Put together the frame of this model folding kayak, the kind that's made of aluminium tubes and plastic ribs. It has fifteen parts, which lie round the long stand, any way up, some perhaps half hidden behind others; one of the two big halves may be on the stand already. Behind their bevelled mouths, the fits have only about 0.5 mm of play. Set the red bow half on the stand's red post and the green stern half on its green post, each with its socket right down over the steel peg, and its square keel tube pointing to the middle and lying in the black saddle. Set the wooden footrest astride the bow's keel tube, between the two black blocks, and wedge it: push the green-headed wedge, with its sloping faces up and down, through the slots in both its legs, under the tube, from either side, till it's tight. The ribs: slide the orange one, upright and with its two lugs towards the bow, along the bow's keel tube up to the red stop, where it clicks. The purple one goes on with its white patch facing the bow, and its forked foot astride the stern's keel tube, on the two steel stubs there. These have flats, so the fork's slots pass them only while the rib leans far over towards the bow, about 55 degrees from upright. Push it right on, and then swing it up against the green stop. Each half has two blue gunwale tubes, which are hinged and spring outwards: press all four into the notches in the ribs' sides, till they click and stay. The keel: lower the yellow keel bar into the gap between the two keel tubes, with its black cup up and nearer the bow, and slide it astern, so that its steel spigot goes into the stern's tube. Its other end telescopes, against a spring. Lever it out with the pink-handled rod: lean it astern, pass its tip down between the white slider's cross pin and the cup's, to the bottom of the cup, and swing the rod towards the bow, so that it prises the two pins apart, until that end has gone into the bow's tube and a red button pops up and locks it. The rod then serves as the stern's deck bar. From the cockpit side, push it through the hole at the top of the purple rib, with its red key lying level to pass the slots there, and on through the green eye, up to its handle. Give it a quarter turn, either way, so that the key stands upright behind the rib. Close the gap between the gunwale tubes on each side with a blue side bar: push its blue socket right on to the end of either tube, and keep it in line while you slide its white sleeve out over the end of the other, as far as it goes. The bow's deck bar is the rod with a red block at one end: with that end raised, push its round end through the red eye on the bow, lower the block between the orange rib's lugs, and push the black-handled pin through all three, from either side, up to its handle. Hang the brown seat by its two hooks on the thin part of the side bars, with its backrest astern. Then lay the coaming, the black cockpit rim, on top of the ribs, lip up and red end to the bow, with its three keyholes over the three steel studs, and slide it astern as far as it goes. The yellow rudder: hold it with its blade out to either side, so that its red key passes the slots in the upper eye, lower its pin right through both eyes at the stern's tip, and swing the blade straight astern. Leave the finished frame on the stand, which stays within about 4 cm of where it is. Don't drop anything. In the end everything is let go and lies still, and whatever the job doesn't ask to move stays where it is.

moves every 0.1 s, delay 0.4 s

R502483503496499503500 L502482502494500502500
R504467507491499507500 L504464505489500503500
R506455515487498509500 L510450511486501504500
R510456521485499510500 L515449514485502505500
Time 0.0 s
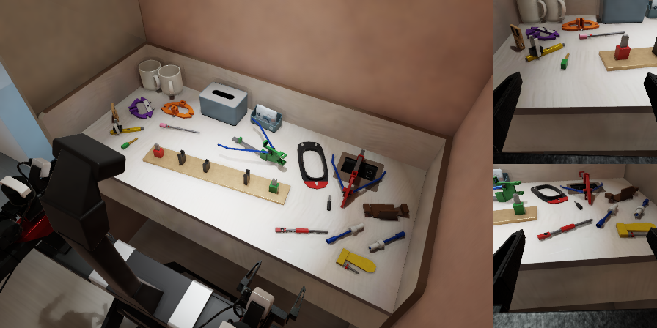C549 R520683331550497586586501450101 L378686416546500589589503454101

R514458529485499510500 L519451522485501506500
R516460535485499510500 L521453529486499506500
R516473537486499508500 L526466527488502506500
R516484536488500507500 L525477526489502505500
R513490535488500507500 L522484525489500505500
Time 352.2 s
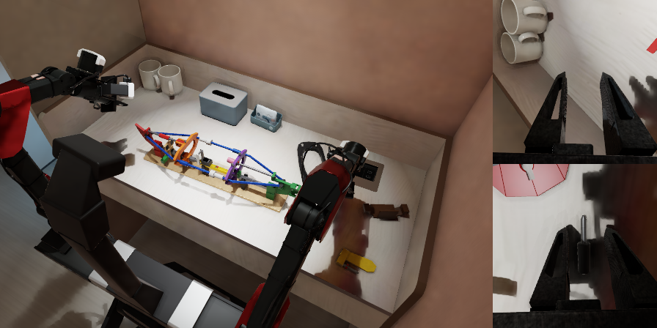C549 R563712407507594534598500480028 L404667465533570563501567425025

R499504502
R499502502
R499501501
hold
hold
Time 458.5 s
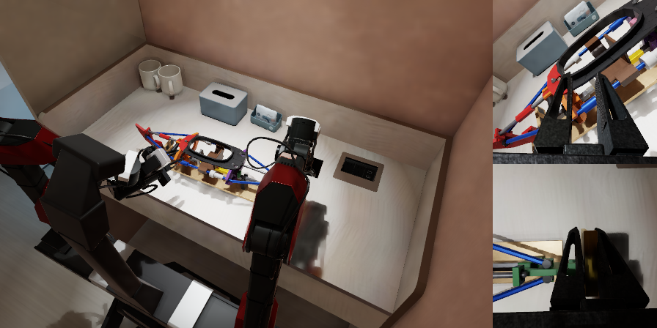C549 R540678408527577558591500458009 L452668412566514574560550437017

L477475506492500482500
L477476505492501482500
L476477504492501482500
L475477504492501483500
L474477503492502483500
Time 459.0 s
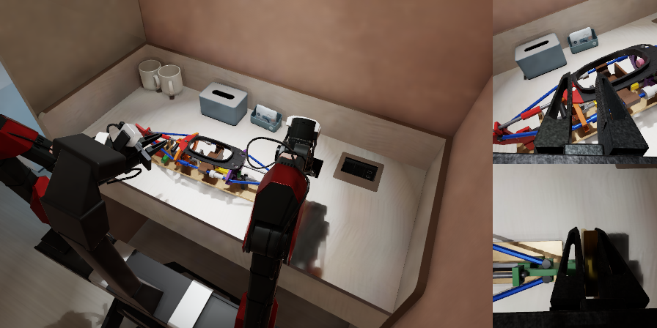C549 R540678408527577558591500458009 L443655415570504572570519431017

L473478503493502482500
L472480502493502482500
L471481501493502482500
L476487502493502485500
L482493502493503488500
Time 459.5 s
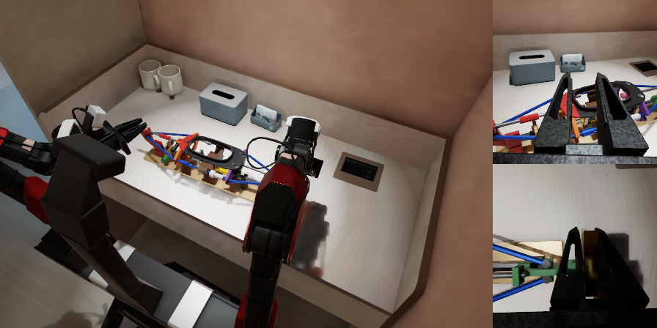C549 R540678408527577558591500458010 L431643416571491570569487428017

L498511505492501497500
L511524508491500503500
L520534510491500509500
L521536510492499511500
L521535510493499511500
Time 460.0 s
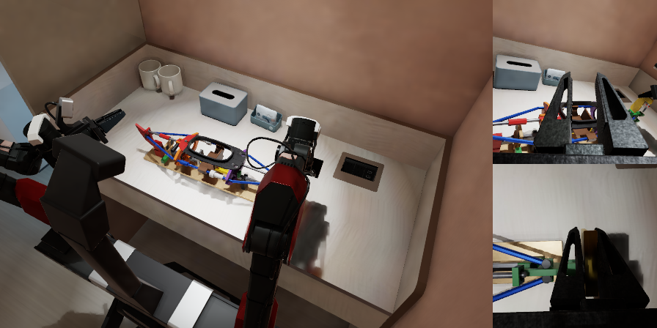C549 R540678408527577558591500458010 L421638417571483568559462429017

L513522506495500507500
L511523507495499507500
L512528508493498507500
L515535509492498509500
L510525506495499507500
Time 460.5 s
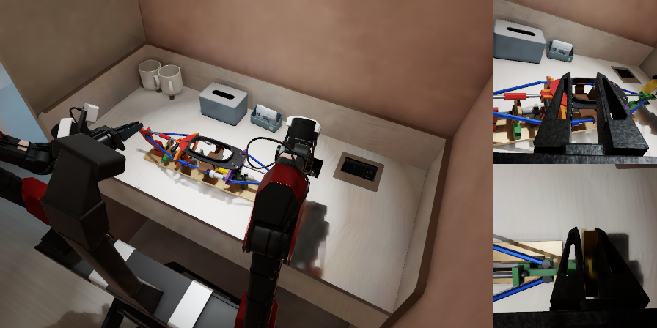C549 R540678408527577558591500458010 L430652420572501569565462434017

L507520505495499506500
L506520505494498505500
L506521506495498506500
L505518505496499505500
L504514504497499503500
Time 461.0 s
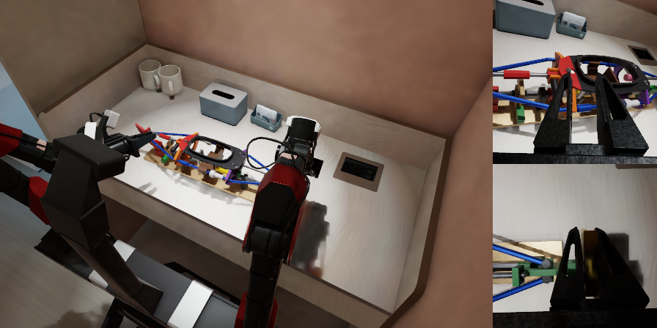C549 R540678408527577558591500458010 L435664424570516570570463439017

L503511503497499502500
L502510503497499502500
L501509503498499502500
L501510502498499503500
L502510502498499502500
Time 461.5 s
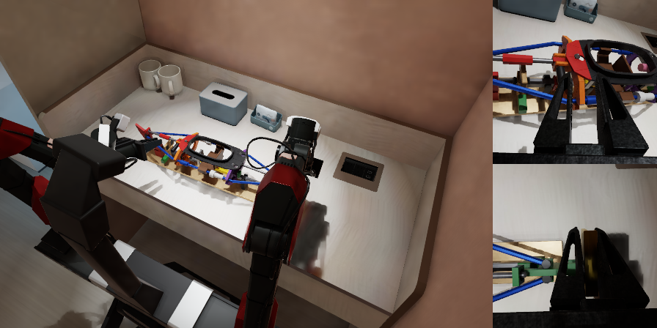C549 R540678408527577558591500458010 L437672425567525570574464443017

L502509502498499502500
L501506502
L500503501
hold
hold
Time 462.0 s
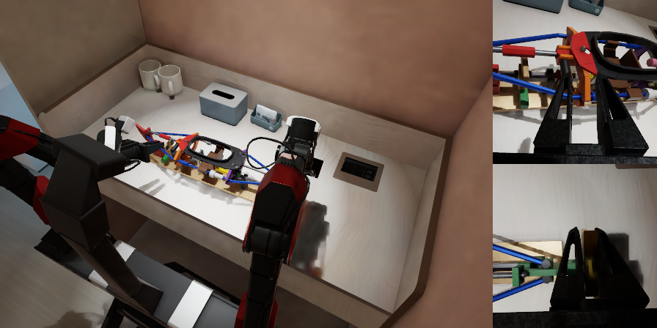C549 R540678408527577558591500458010 L438675426565529570575465444017

hold
L500502501
R499498501505500498491
R497497502510499496491
R496497501512499495491
R495496500513499494491
R496498499508499496491
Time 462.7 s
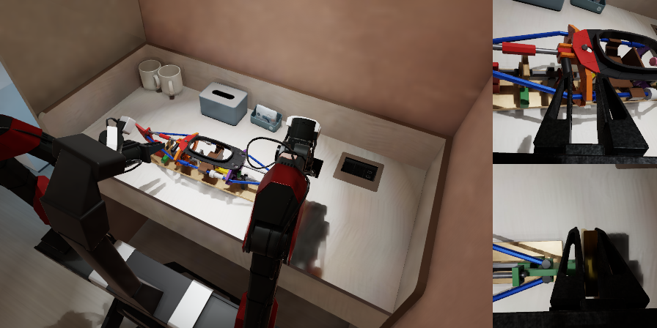C549 R540678409528575560591500458010 L438676427565530570576465445017

R496499498
R498499500
R498499501
R498499501
R498500501
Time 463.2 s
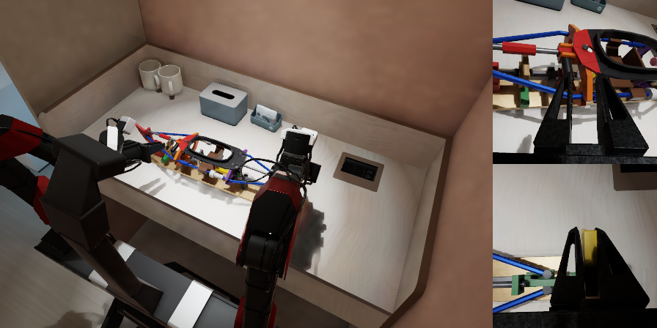C549 R540678408532563571591500458010 L438676427565530570576465445017

hold
hold
hold
hold
R501502500498500503491
R501505500495501507491
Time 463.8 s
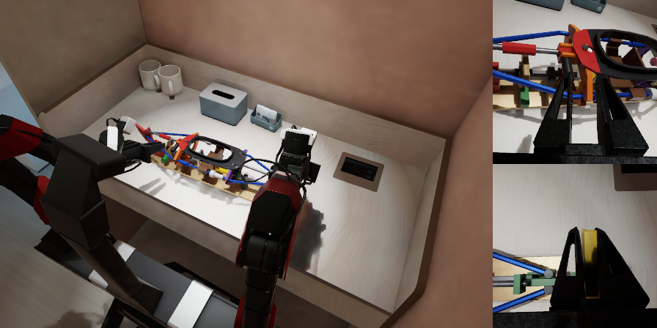C549 R539677409532563571591500459010 L438676427565530570576465445017

R502506500496501505491
R503509500
R502509499
R501507500
R501507499
R501509498
R501512498
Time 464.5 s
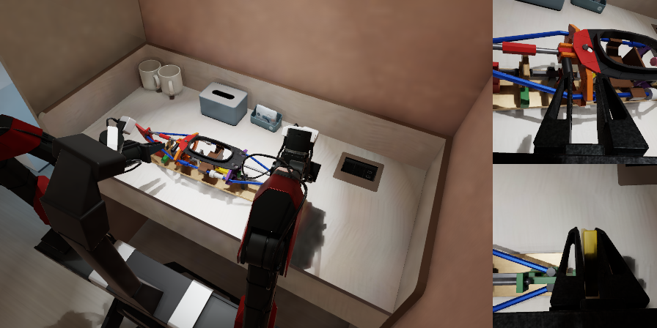C549 R539678409530566569591503458010 L438676427565530570576465445017

R501514498
R500513498
R500514497498501502491
R500514497
R500512496497500501491
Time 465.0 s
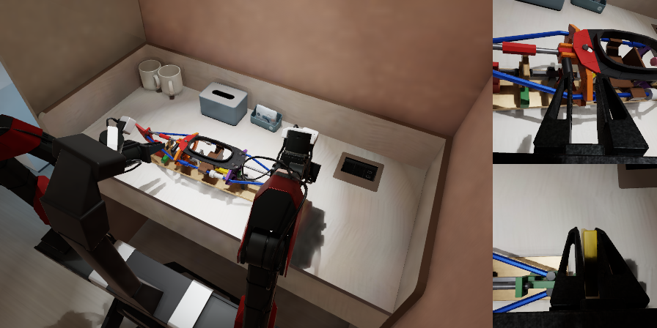C549 R539679410530564570591503458010 L438676427565530570576465445017

R500513496497500501491
R500515496497500501491
R500514496497500502491
R500515496497500502491
R500516496496501502491
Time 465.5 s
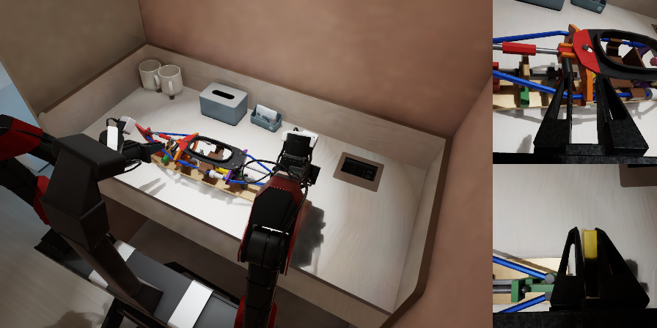C549 R539681410530564571591504458010 L438676427565530570576465445017

R500515495496501501491
R499516495496500501491
R499517495497500502491
R499516495496500502491
R499515495496500502491
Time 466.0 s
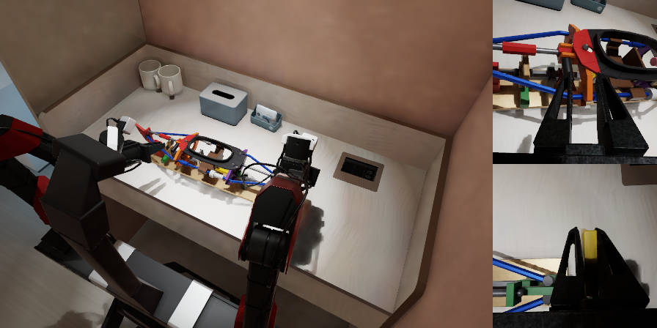C549 R540684410530564571591504458010 L438676427565530570576465445017

R499515494496500502491
R499516494496500502491
R500500500500500500491
hold
hold
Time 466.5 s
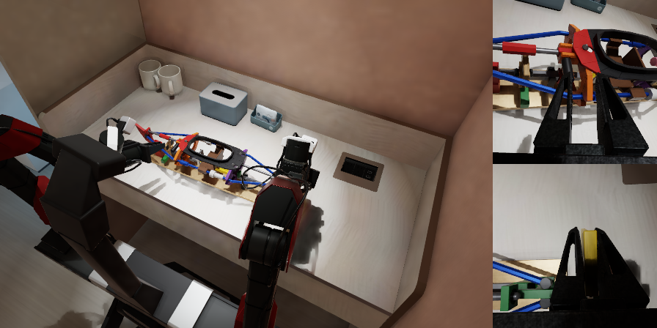C549 R540685411530563572591504458010 L438676427565530570576465445017

R500503498
R500496498 L514497495500507499500
R500488499500500500491 L528495490501514499500
R500485499 L535493489502516499500
R499483499 L535493489502515498500
R500486499 L526494493501511498500
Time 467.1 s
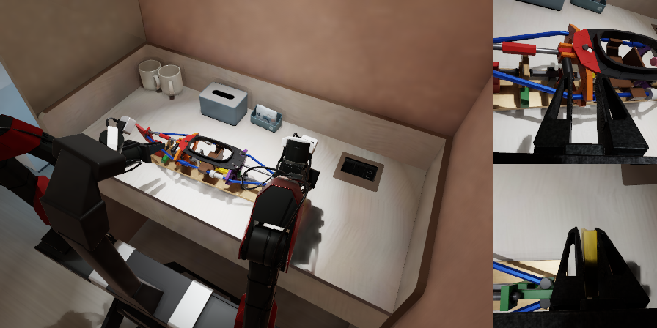C549 R540685410530563572591504458010 L439676426566530569575465444017

R499490498498500502491 L526495492501511499500
R499493498495500503490 L531493490502514499500
R499495499495500503491 L526494492502511499500
R499499497494501504491 L526495493502511499500
R500502497492501505491 L531493490502515498500
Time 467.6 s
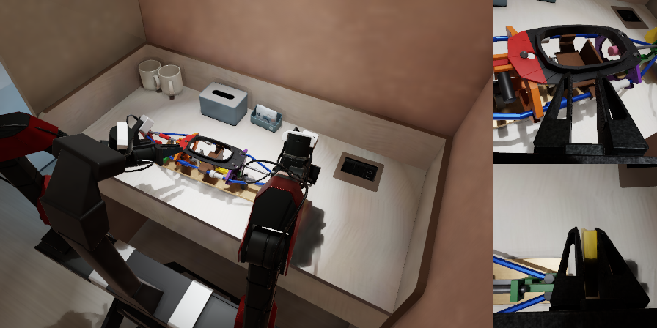C549 R539680410530565570591504458010 L455674420583528548556464425017

R501501499494501503491 L526494493501511498500
R502500501496501502491 L526495493501511499500
R501501500496501503491 L532495489502515499500
R501500500498501502491 L526496493502511499500
L526497494501510500500
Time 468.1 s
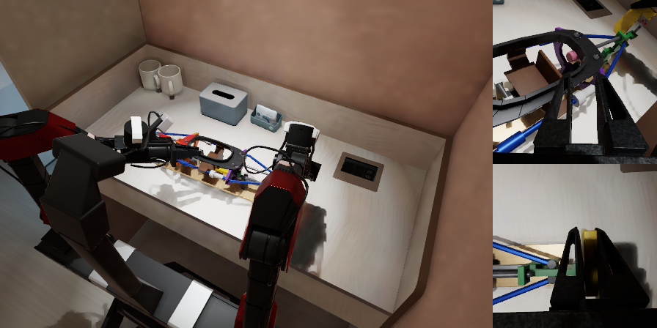C549 R538678408526574562590504457010 L469672415592526529537465414017

L527495491501512499500
L526494493502511498500
L521497495502509499500
L518497495501508500500
L515497496501506500500
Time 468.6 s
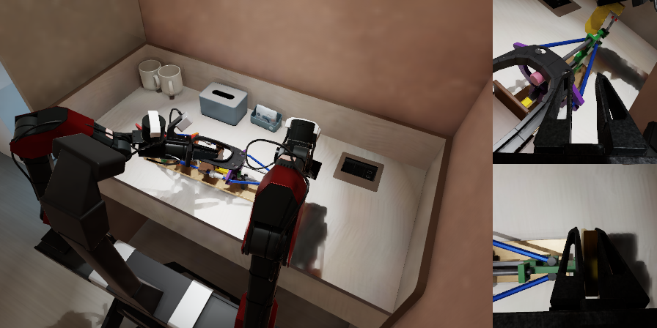C549 R538679408525576559590504457010 L483669410597523507515466407017

L512496497501505499500
L510497497501504499500
L507498499501503500500
L507499498501503500500
L507498498501503499500
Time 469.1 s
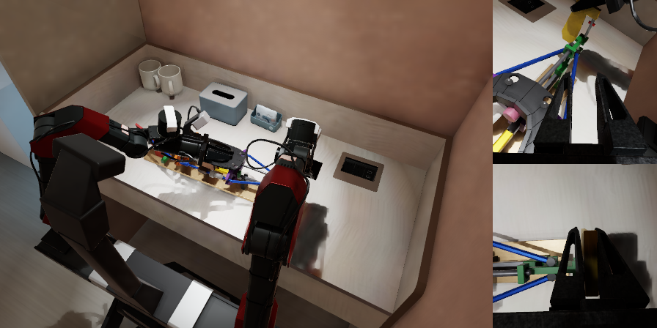C549 R539679408525576559590504456010 L491668407597522494502467406017

L507499498501503499500
L506499498501503500500
L504499499
L502499500
hold
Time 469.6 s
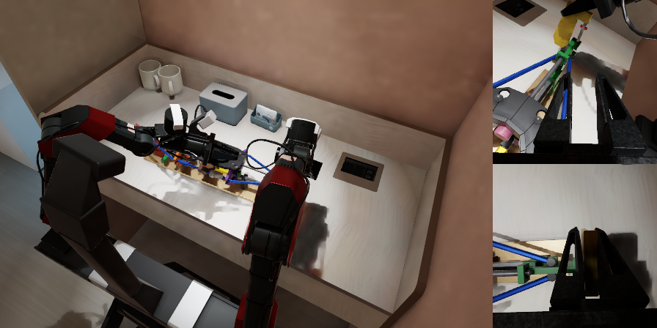C549 R539679408525576559590504456010 L494667406597522490497468405017

hold
hold
R499500503500499499491
R499501505500498497491
R499503503
R498505501
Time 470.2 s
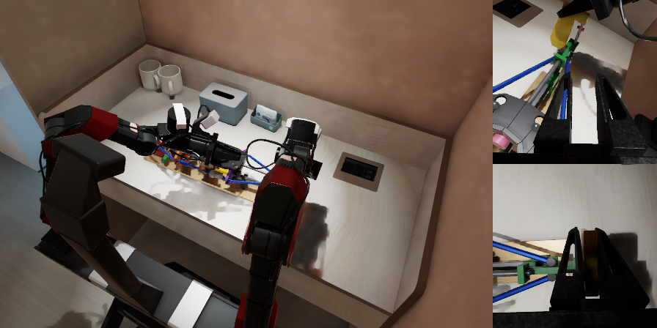C549 R539679408525576559590504456010 L496667406597522488495468405017

R498505500
R498505500
R498504500
R498505500
R498508500
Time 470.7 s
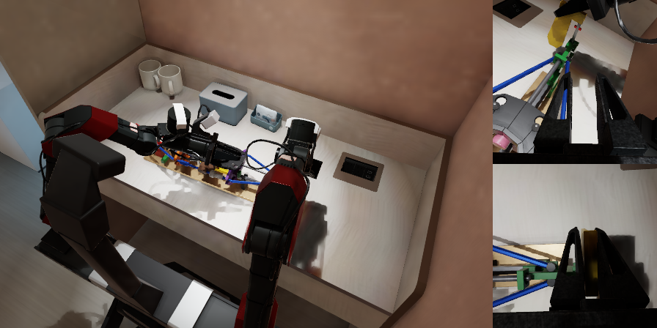C549 R539680409526576560590503457010 L496667406597522488495468405017

R498510500
R497510500
R500500500500500500491
hold
hold
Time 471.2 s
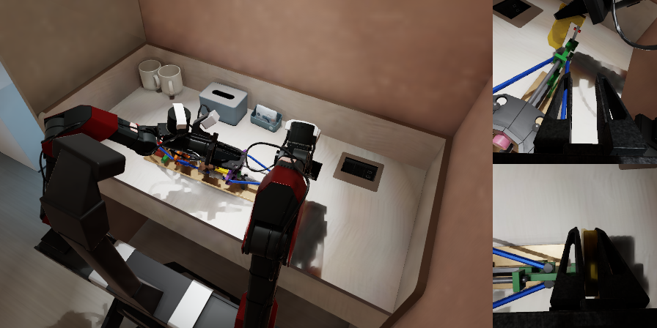C549 R539680409527574561590502457010 L496667406597522488495468405017

R499503500
R499503500
R497503500
R496502501498499501491
R496501501
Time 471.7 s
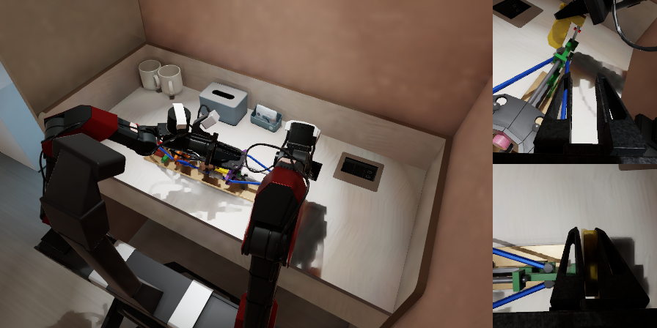C549 R539680409527574561590502457010 L496667406597522488495468405017

R496502500
R496502500
R496503500
R496502501
R496502501
R496502500
R496502500
R496502501
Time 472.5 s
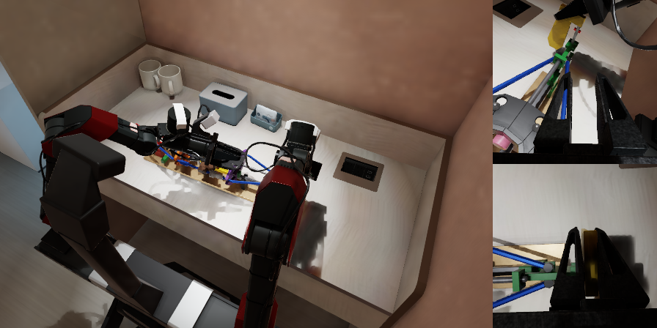C549 R539680409527575560590502457010 L496667406597522488495468405017

R496502501
R496502501
R497502500
R497502500
R498501499
R499499497
R499500498
R500501498
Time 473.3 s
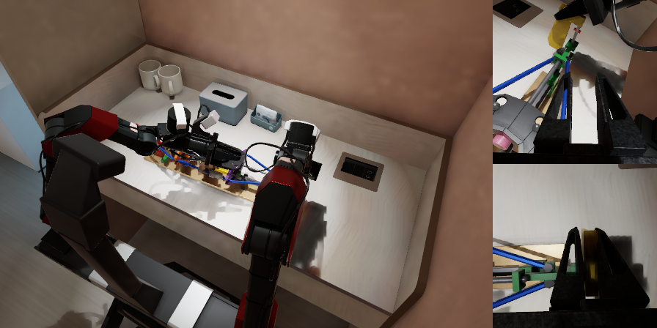C549 R539680409528575560590502457010 L496667406597522488495468405017

hold
hold
R501498499
R501498499
R501498499
hold
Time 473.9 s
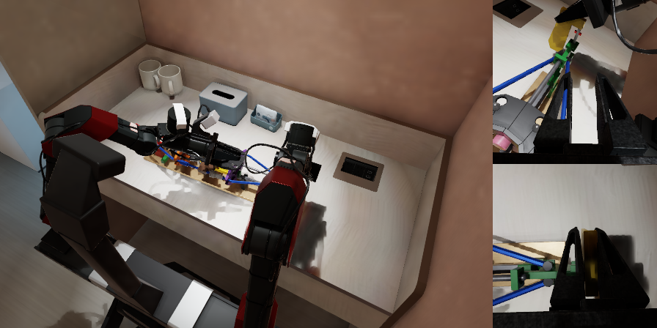C549 R539681408526575560591502458010 L496667406597522488495468405017

hold
R501502500
R501505500
R501506499
R501506499
R501507500
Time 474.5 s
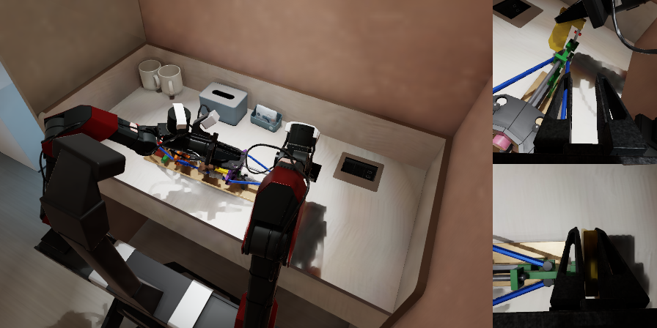C549 R539682408526576560591503458010 L496667406597522488495468405017

R501507499
R501507499
R501508500499501500491
R501507500
R501506500
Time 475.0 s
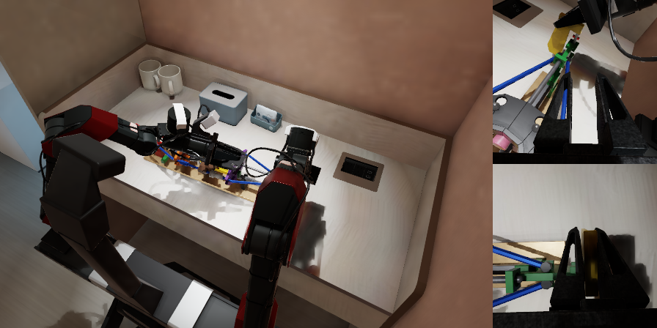C549 R539684408526575560591503458010 L496667406597522488495468405017

R501506499
R501506499
R501507500
R502506500
R502506499
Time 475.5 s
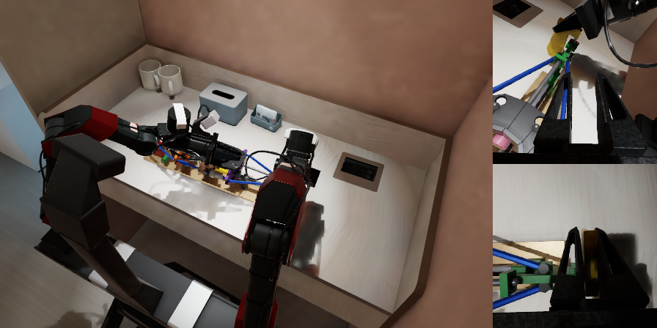C549 R539687408526576560591503458010 L496667406597522488495468405017

R501505499
R501506499
R501508499
R501509499
R501508499
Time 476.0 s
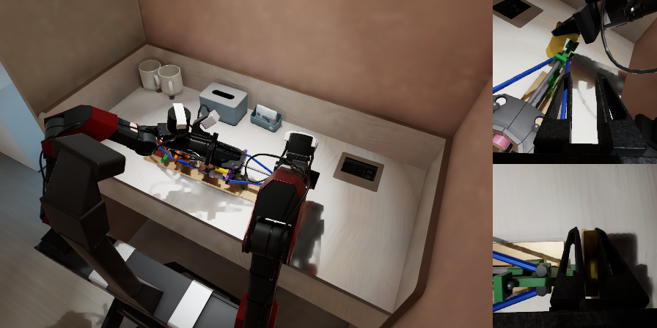C549 R539689408526575561591503458010 L496667406597522488495468405017

R501507499
R501506499
R501505499
R501505499
R501504500
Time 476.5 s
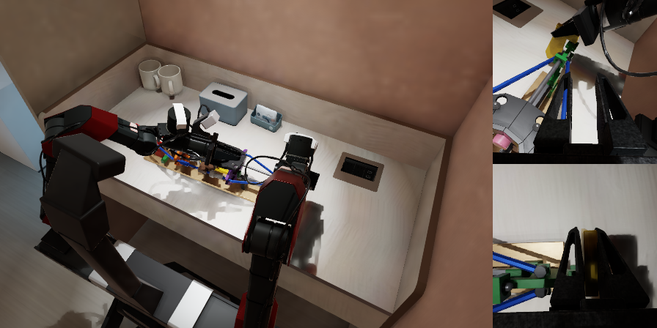C549 R539690408526575561591503458010 L496667406597522488495468405017

R501504499
R501502500
R501502500
R502501499499506500491
R503499498499512501491
R504498497499515500491
R505499496500517500490
R504498496500518500491
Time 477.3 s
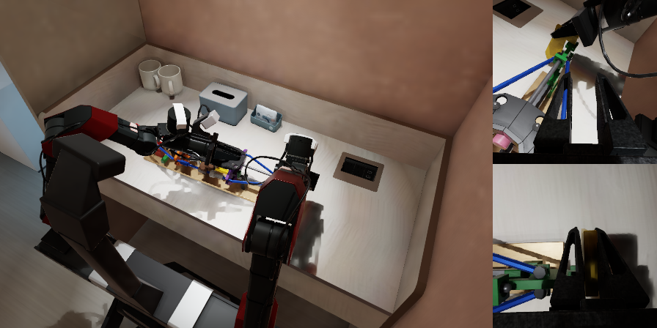C549 R539690408527575560590503456010 L496667406597522488495468405017

R504498496500518500491
R504498496500518499491
R503498496500518499491
R503498496499518500491
R503499496499518500491
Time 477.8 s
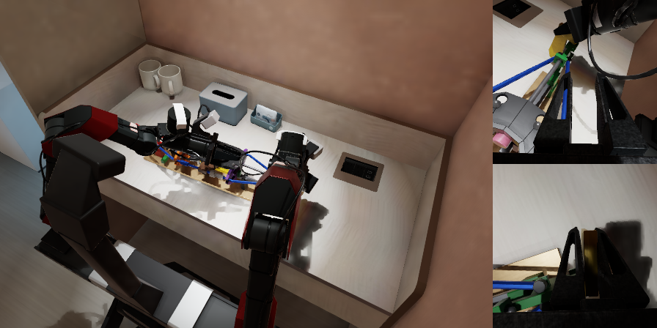C549 R542691406544576548570504429010 L496667406597522488495468405017

R503499495500518500491
R502498495500518500491
R502498495500518500491
R501499495499518499490
R501498495499518499491
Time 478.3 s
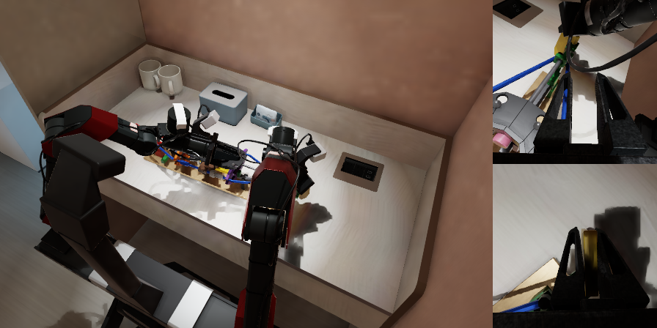C549 R544691403556576532544504410010 L496667406597522488495468405017

R501499495499517500491
R500499496500516500491
R500499496500515500491
R500499498499510500491
R501499499499507500491
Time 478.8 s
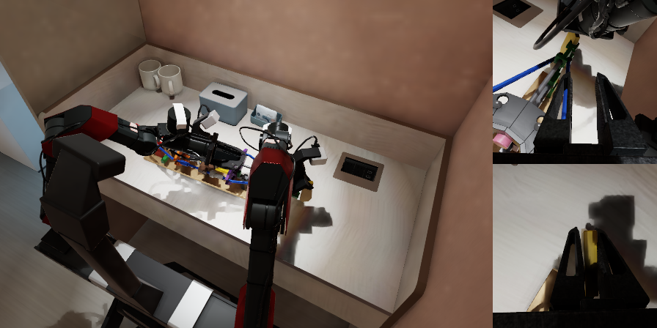C549 R545691399564576511511505401010 L496667406597522488495468405017

R500499500500503500491
hold
hold
hold
R500499497501500500519
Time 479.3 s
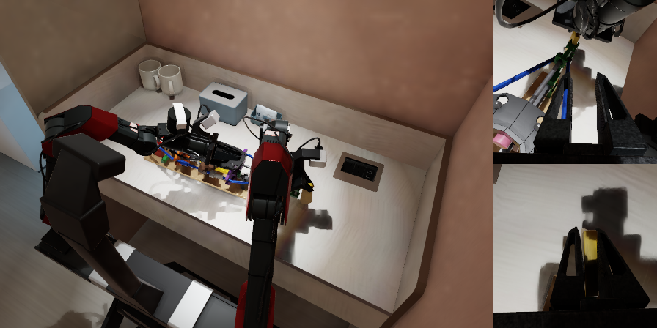C549 R545691397564577497491504400010 L496667406597522488495468405017

R499499494501500500519
R498498494500500500514
R498495496
R499494495
R499494496
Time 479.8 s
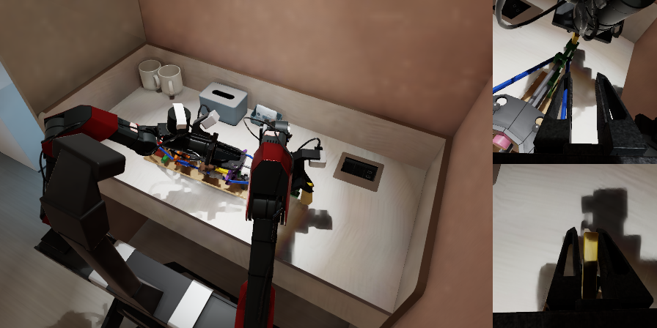C549 R545692397564577496491503400019 L496667406597522488495468405017

R499494497
R499494498
R499494500
R499495500
R499495500
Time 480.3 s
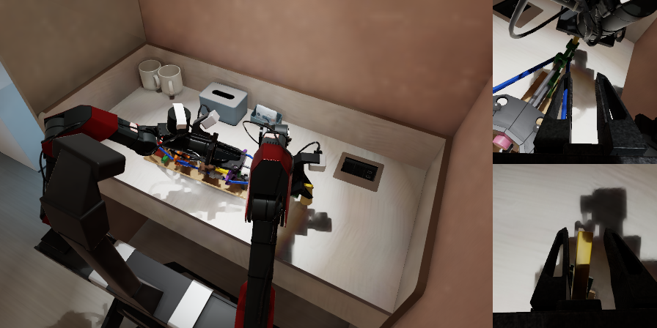C549 R545692395564577496491502400028 L496667406597522488495468405017

R499496500
R499497500
R499498500
hold
hold
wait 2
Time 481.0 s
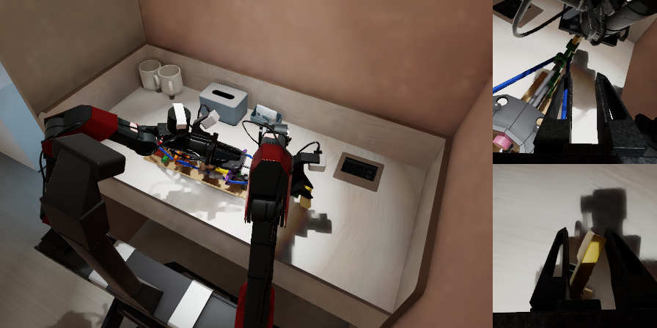C549 R544692394564577496491502400028 L496667406597522488495468405017

R501501503
R501501505
R501500506
R501502504
R500502502
hold
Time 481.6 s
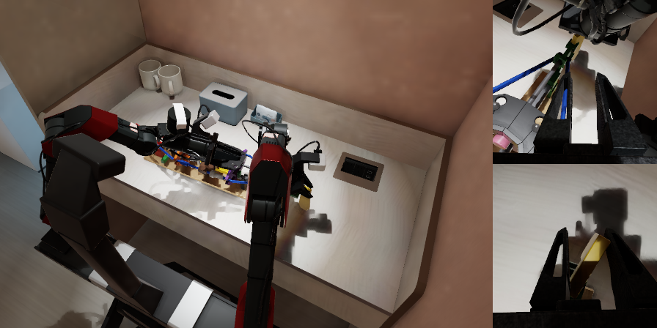C549 R544691395564577497491504400028 L496667406597522488495468405017

R500501499
hold
hold
hold
hold
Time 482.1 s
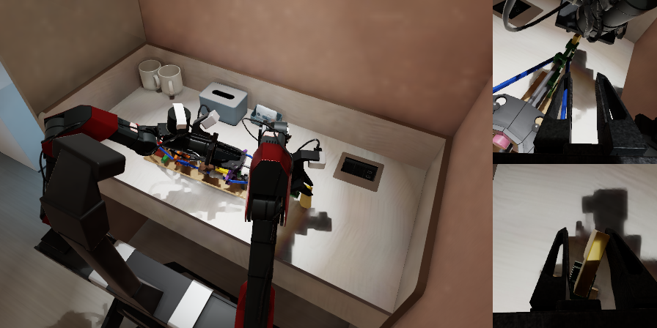C549 R544691396564577497491504400028 L496667406597522488495468405017

hold
R500500501
R501500502
hold
hold
R500501499
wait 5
R500499501
R500500501
hold
hold
hold
R500500500
hold
hold
hold
hold
R500500501
R500500502
hold
hold
R500500499
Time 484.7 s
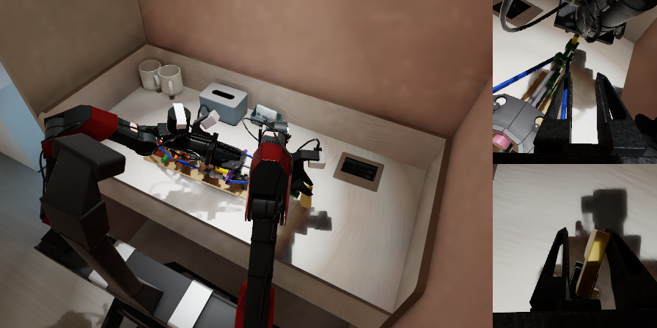C549 R544691397564577497491503400028 L496667406597522488495468405017

hold
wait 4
R500500500501500500512
R500500500500500500512
R500499500500500500507
hold
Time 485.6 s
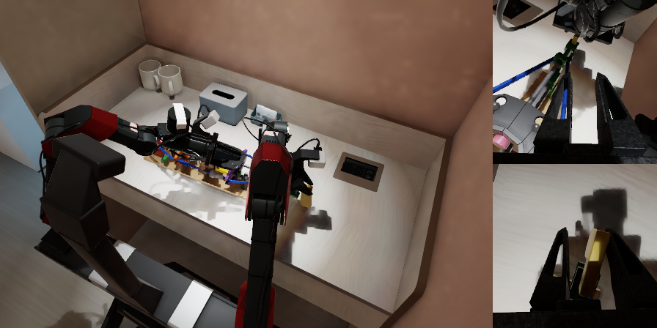C549 R544691397564577497491503400028 L496667406597522488495468405017

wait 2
R496496501
R492491503
R489486506502501500500
R488485508503501500500
R489482509507500499500
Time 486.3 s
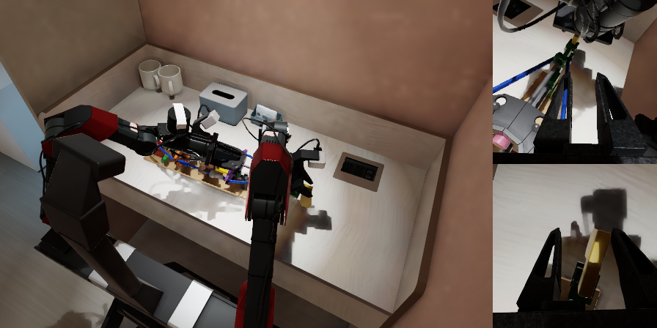C549 R544691397564577496490503400040 L496667406597522488495468405017

R490480509510501499500
R493479508512501499500
R495478508513501499500
R497483506510501499500
R498488504506501500500
